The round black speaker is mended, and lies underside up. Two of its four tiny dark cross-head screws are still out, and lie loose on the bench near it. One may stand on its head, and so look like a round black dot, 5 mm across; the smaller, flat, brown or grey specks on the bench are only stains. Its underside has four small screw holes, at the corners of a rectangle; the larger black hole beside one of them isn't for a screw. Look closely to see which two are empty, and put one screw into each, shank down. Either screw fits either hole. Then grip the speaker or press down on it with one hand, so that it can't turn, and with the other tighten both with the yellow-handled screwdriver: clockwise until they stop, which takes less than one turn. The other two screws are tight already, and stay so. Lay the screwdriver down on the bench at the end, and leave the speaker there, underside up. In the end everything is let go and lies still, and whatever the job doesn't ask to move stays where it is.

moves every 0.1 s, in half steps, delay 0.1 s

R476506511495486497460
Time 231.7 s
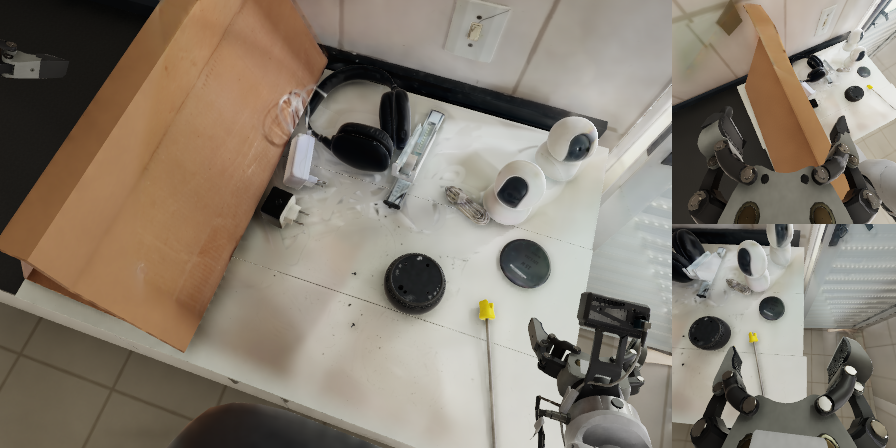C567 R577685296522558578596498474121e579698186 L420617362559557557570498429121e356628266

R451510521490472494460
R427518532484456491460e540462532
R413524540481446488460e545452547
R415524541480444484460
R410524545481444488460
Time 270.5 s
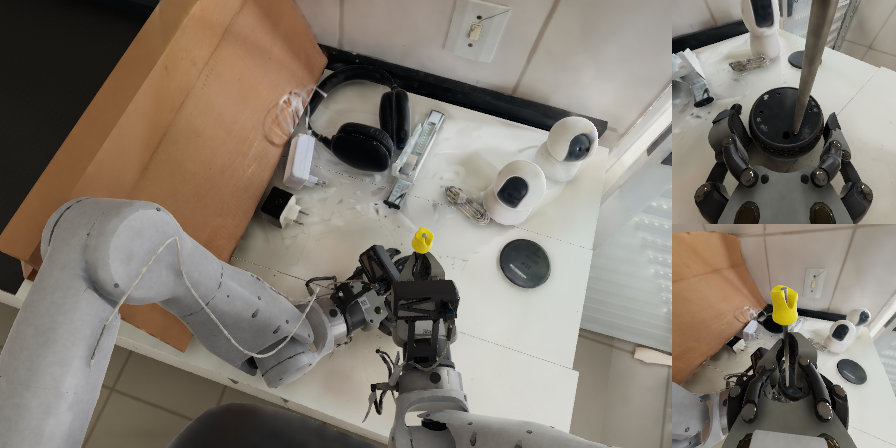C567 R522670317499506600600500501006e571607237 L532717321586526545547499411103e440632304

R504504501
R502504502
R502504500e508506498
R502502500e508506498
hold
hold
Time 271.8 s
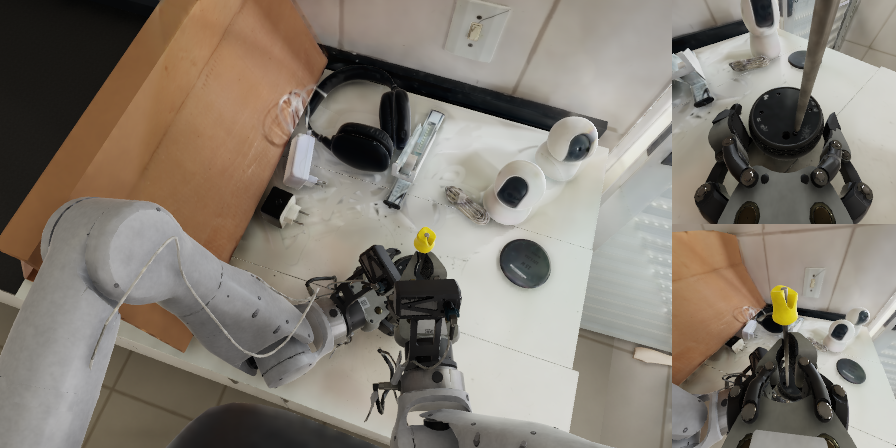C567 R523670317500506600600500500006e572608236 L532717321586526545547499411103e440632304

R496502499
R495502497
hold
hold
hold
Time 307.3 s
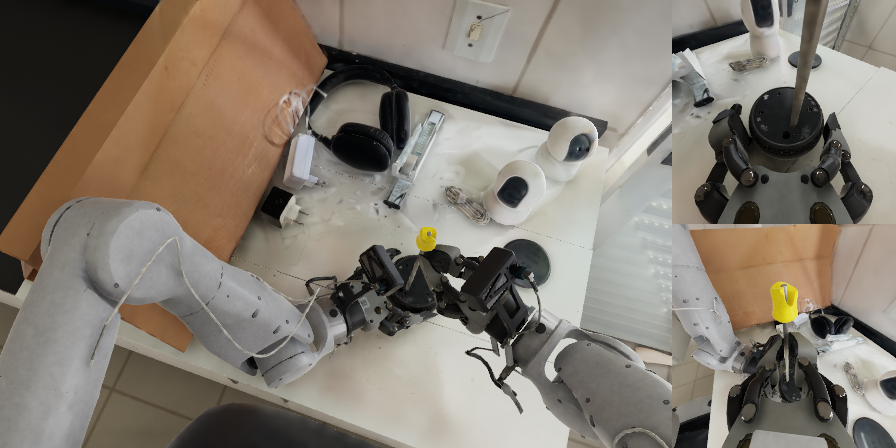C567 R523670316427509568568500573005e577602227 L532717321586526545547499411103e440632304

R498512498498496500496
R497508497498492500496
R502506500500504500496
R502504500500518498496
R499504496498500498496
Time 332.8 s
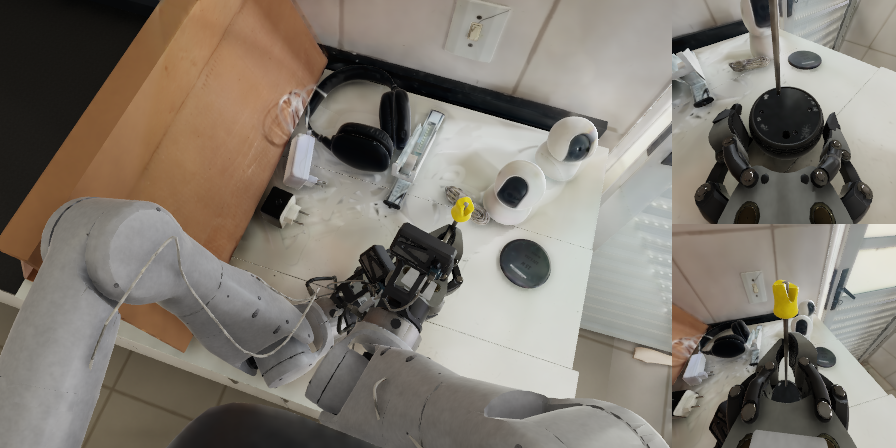C567 R536673327554505584584502446005e535604248 L532717321586526545546499411102e440632304

R492500502500532498496
R494500501500532500496
R494500501500518500496
R494500501
hold
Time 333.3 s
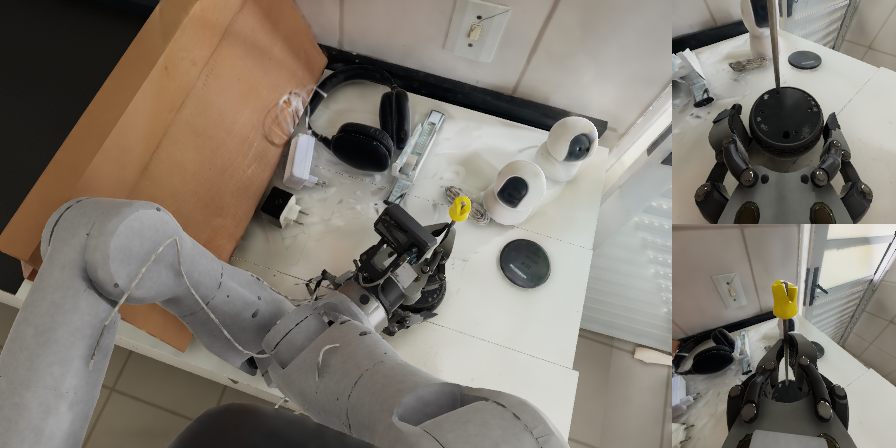C567 R535673327574506567567501426005e520606249 L532717321586526545546499411102e440632304

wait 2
R500500500500492500496
R500498500500484500496
R502492498500488500496
R503488497
R500480500500492500496
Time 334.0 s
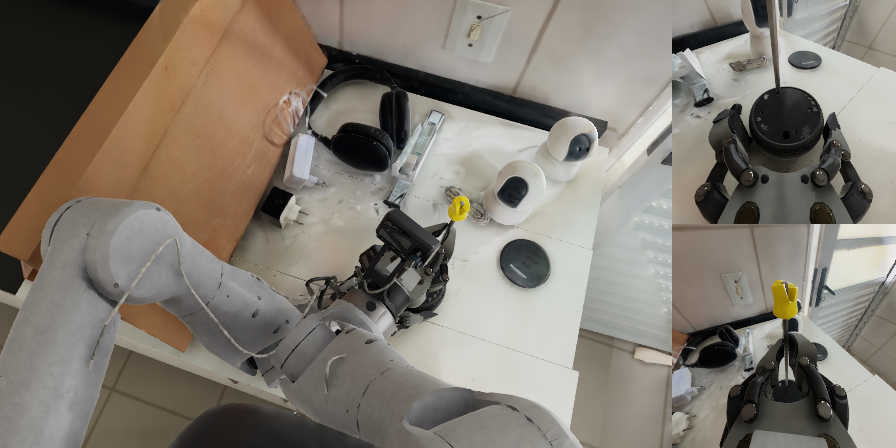C567 R535673327569506572573501431005e522605248 L532717321586526545547499411102e440632304

R500472502502486500496e510468479
R502474502502476502496e523464476
R501480504504466499496
R505494497500464500496
R507498496500464500496
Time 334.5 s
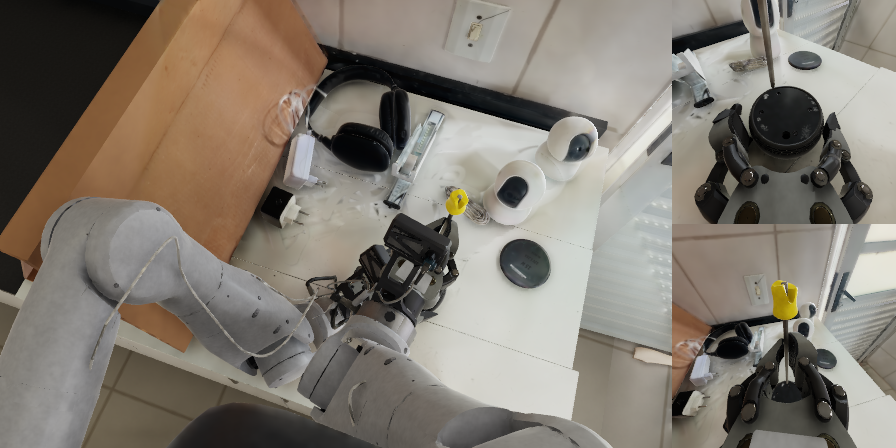C567 R534669328551506586586501449005e527598244 L532717321586526545547499411102e440632304

R509496496500466500496
R509498496500466500496e558486485
R507496496500464500496e562488484
R511500495500466502496
R509498496500466502496
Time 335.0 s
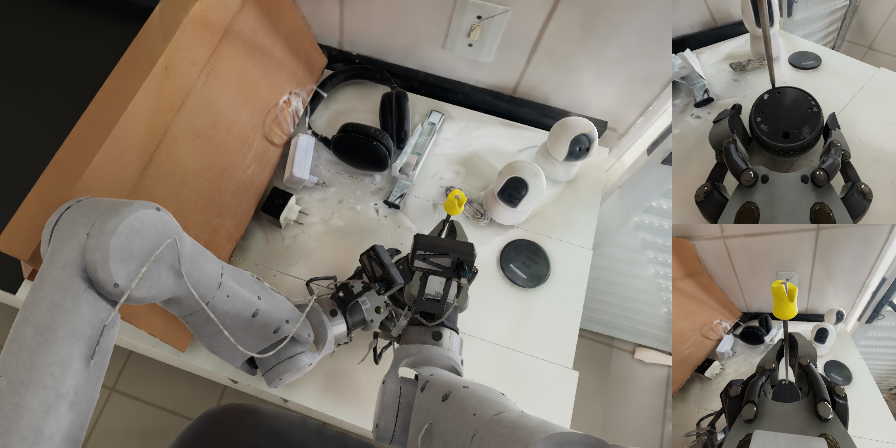C567 R533669328518506598598501482005e539594240 L532717321586526545547499411102e440632304

R510498498500466500496
R510496500500466500496e540496487
R510496500502466500496e543500489
R512494499502466502496
R510500500500466500496
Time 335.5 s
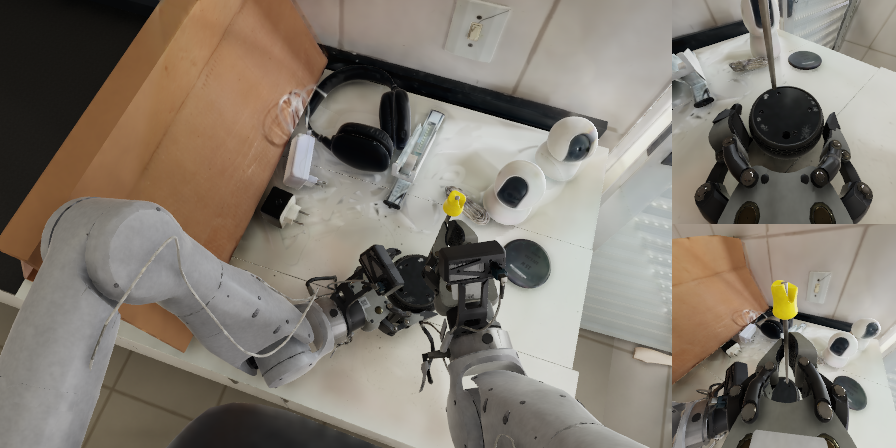C567 R532669327483506598599502517005e547593237 L532717321586526545547499411102e440632304

R511498502500466500496
R509498502500466500496
R509498502502466500496
R506498501502466502496e551524501
R509500502500466502496e557530500
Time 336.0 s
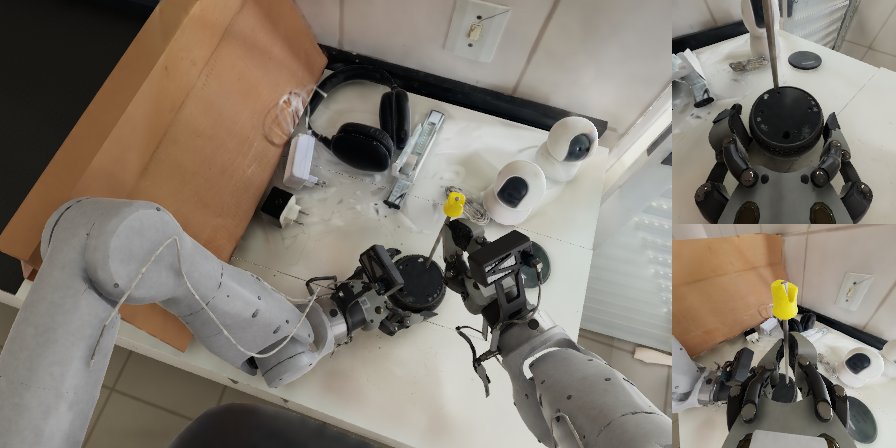C567 R532669327454506589589502546005e553595238 L532717321586526545547499411102e440632304

R511500504502466502496
R509502504502464502496
R505506503500464502496
R507502505502482500496e537528500
R507500503e525512492
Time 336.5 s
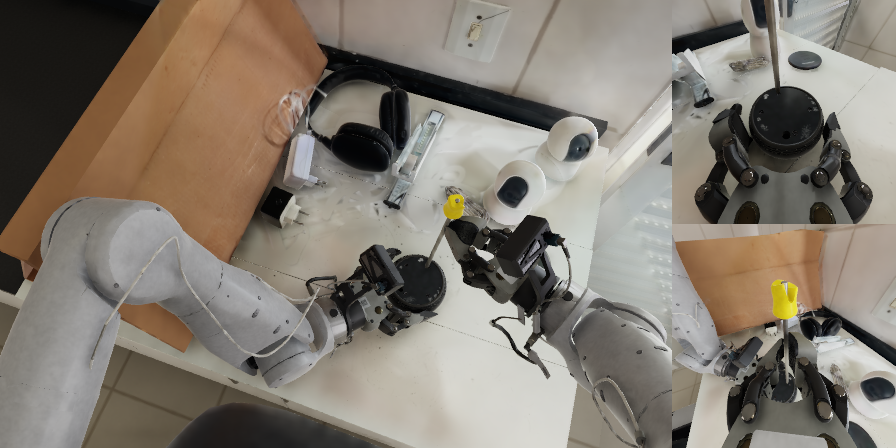C567 R532670326426506567568502574005e563604240 L532717321586526545547499411102e440632304

R500494500
R498496500
R496496501
R498496500
R498498500
hold
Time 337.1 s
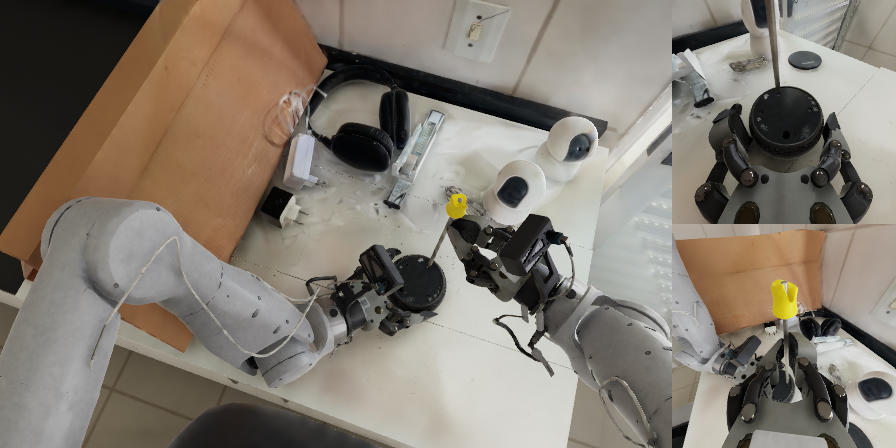C567 R533670327426505567567502574005e566605239 L532717321586526545547499411102e440632304

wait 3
R500490500500514500496 L500500500500500500520
R500480502498530500496 L500500500500500500520
R498470498498544498496 L500500500500500500517
R496466499498552498496 L502498500500502498505
R502470479487550497496 Le519490494
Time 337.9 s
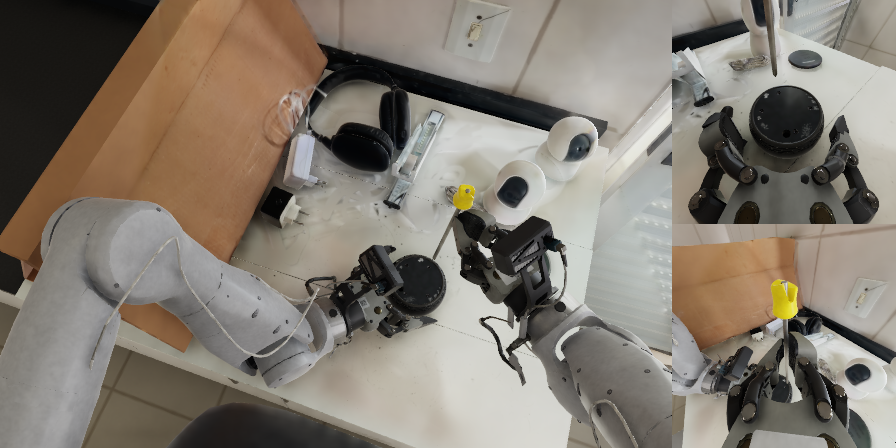C567 R535666328447505585585503553005e561596233 L532717321586526545546499411120e440632304

R511474465478546495496 Le523488491
R532472440463532490496 L504496499
R546472420450518488496
R561476425448514489496 L489496494
R559490434448512489496 L477494487500498502500
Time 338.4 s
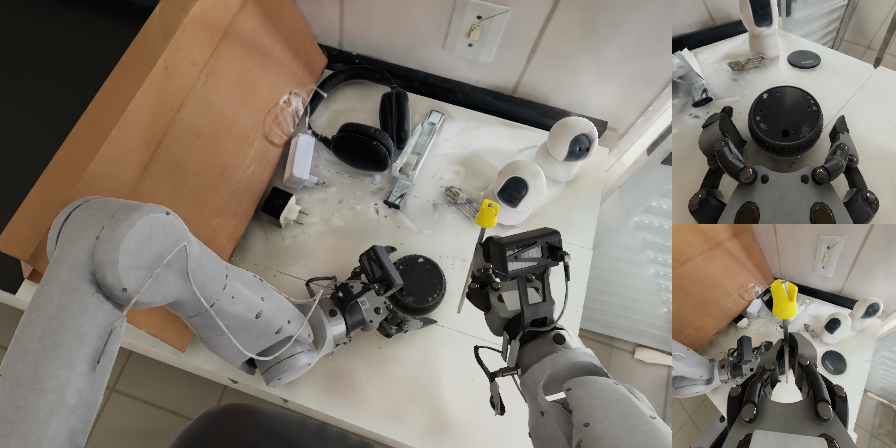C567 R542663315476539589597508523005e548578214 L532717321586526544546499411120e442630303

R548520448446510489496 L465486481497498507500e499460494
R538542461446510489496 L463476480494500510500e492442492
R526574472444510490496 L468468485494502511500
R518594480444510490496 L473466490493500514500
R510610481443508490496 L481470496494498511500
